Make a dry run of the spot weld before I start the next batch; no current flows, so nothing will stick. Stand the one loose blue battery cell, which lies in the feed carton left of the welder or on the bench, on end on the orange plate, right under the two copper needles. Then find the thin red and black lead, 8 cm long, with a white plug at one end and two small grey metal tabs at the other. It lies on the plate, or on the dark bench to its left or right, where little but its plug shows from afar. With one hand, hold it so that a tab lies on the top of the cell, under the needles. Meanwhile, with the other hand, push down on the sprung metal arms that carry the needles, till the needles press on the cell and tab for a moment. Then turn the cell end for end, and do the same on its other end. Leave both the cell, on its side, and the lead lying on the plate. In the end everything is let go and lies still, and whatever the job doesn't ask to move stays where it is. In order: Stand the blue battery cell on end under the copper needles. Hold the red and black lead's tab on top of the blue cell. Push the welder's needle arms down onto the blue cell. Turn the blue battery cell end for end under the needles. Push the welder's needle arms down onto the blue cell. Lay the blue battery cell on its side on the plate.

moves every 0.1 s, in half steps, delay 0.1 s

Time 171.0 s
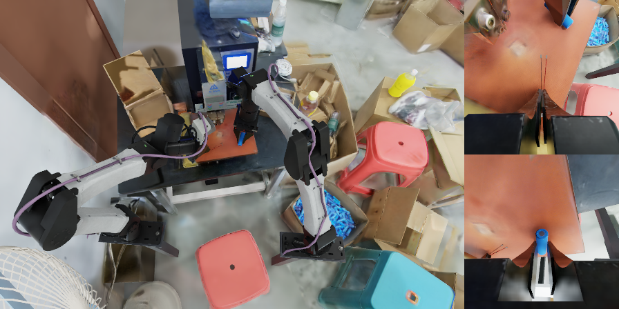C563 R508690361491600499598508480013 L482687353572553545554498416001

R528506468483498486490 L497504497
R528506468486498488490 L497504497
R528506470486498488490 L497504499
R528506468483498486490 L497504499
R528506468483498486490 L497502499
R528506468486498488490
R528506468486498488490
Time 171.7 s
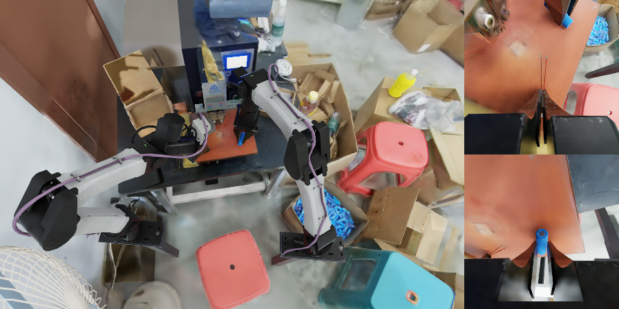C563 R508690361491600499598508480013 L482687353572554544554498416001

R523506474488498489490
R519506479489498493490
R515506483492498494490
R515506483492498494490
R511506488494498495490
R506504492497498499490
R503504497
R503504495
R503504497
R503504495
R503504495
R503504495
R503504497
R503504495
R503504495
R503502495497498499514 L499502498500500500514
R503498495497498499506 L499502498500500500512
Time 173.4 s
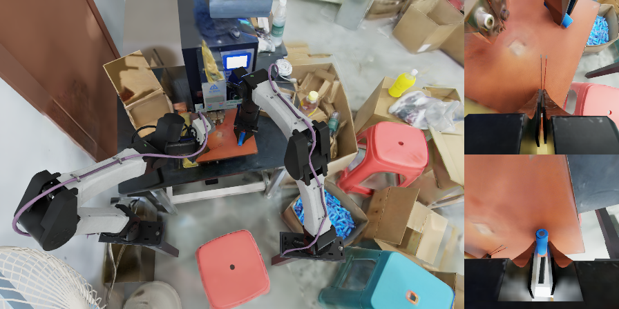C563 R508690361491600499597509479014 L482687353572554544554498416002

R503494495497498499513 L499500498500500500519
R503490495498498501505 L498498501500498500510
R503470495498498501516 L497478503501496502510
R505450494498498501512 L495456506
R517438486504498507507 L482438489504494501500
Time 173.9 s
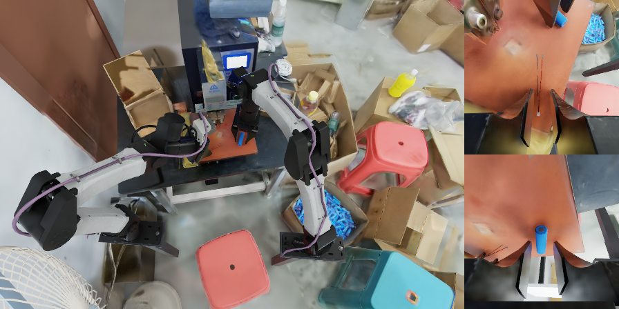C563 R508688361491600500597509479035 L482687351572556541552496415024

R531442473506498513500 L474418477510494497500
R532456467504498511500 L481418485515494493500
R523442478512498519500 L483412486518494490500
R507438489518496524500 L484420488518496490500
R506444486516494524500 L483424486518496490500
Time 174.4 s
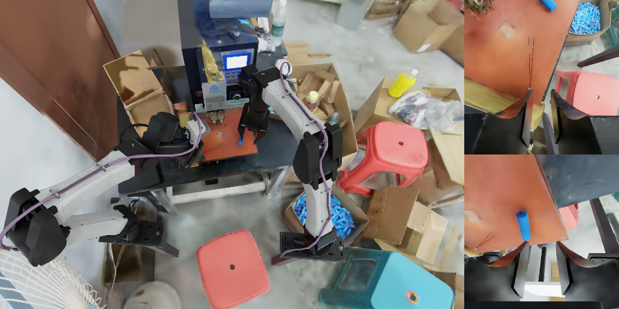C563 R515684358490599501597510478038 L477681344570561538552493415025

R505448488515494522500 L486422490520494490500
R500454492515494520500 L494430500520494490500
R497454490515494520500 L502438512520494490500
R497456490513494521500 L507444521520494490500
R499454490513496521500 L508446527521494487500
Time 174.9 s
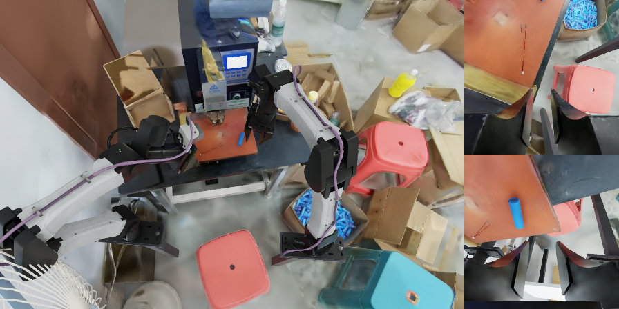C563 R518681356484599505596517479038 L473678338569562537552493415025

R500454492515496520500 L511444528523494486500
R499454490515496520500 L512442530523494486500
R497454490515494520500 L512442530523494486500
R498454492514494519500 L513446527521494487500
R494458495512494517500 L512458524517496488500
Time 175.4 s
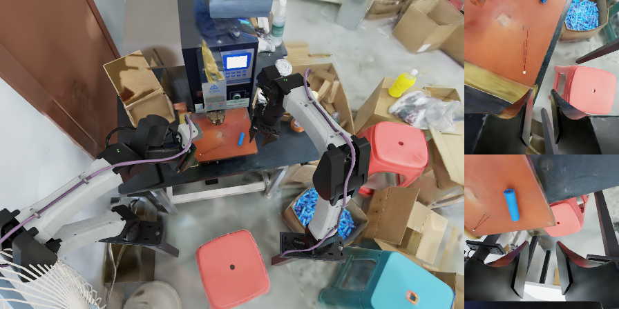C563 R521679354479597508595523479038 L473675338569560539553494415025

R491464497511494513500 L512472519513498489500
R486466496509496514500 L511482515508498493500
R486468496508496512500 L507488510505500494500
R488468495508496512500 L506494505
R488466495508496512500 L503498501
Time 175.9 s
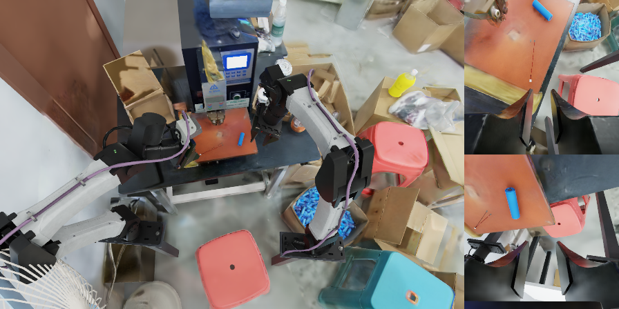C563 R521678354477597509595525480038 L474671341571555544554498416025

R491470497507496510500
R493480498504496507500
R496492501
hold
hold
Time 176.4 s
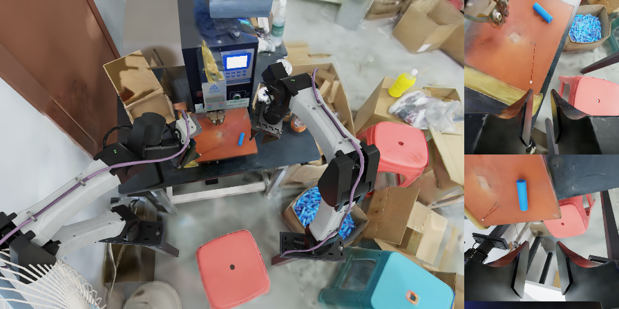C563 R520674353472595511594530483038 L474671341572554544554498416025

R499500504
R499500504
hold
hold
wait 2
R500504500
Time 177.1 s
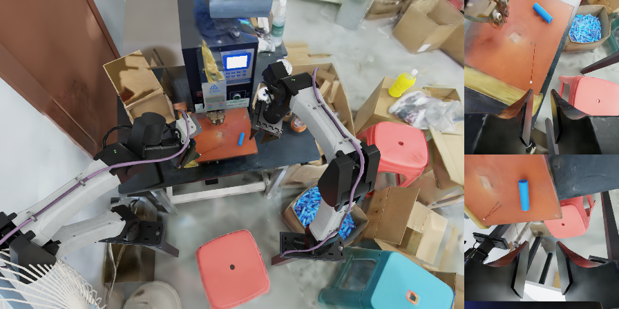C563 R520673353471595512594531483038 L474671341572554544554498416025

R500506500
R500506500
R500506500
R500506500
R500504500
R500504500
R500504500
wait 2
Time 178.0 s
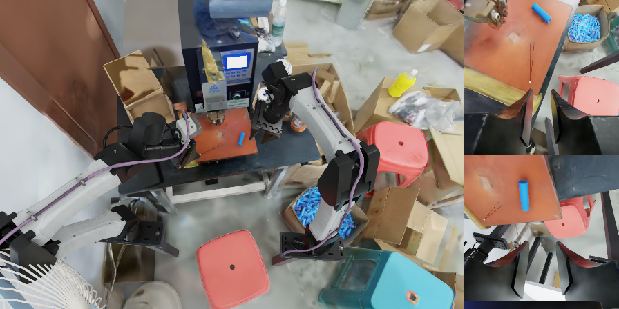C563 R520674353471595512594531483038 L474671341572554544553498415025

hold
hold
hold
hold
hold
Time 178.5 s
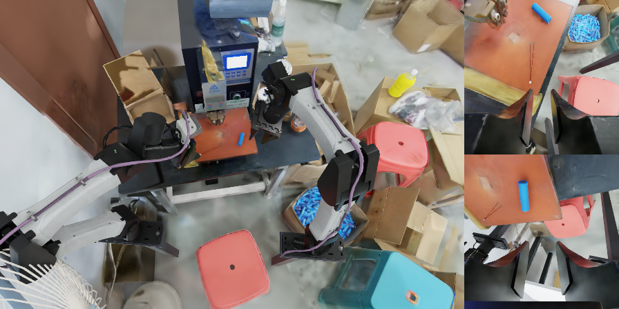C563 R520674353471595512594531483038 L474671341572554544553498415025

hold
hold
hold
hold
hold
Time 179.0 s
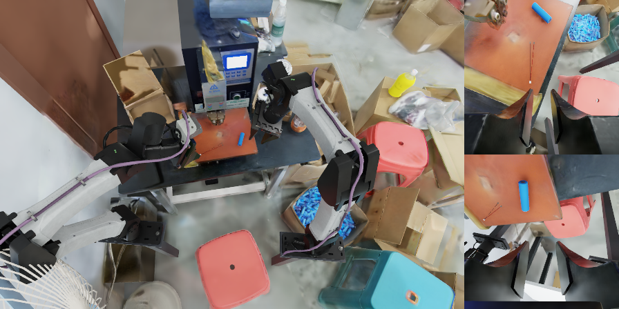C563 R520674353471595512594531483038 L474671341572554544553498415025

hold
hold
hold
hold
hold
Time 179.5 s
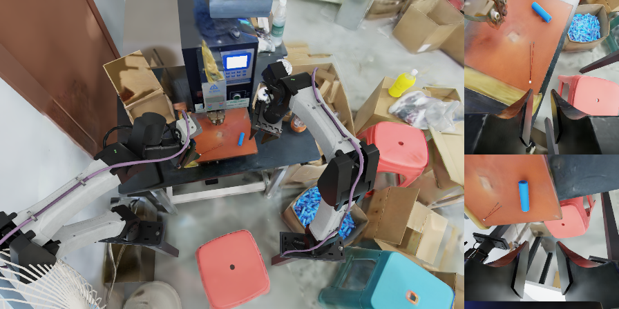C563 R520674353471595512594531483038 L474671341572554544553498415025

done
